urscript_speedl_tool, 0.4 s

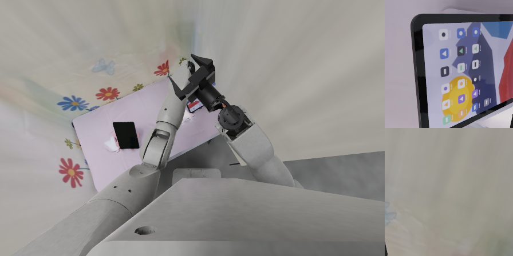R -27 338 297, -66 -9 75, 73 -29 61, 90. L -10 756 536, 5 97 25, 50 19 -84, 90. Base. Head 0 72. Camera 970, 1 95 30, 100 -1 0

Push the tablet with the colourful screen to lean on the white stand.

halt
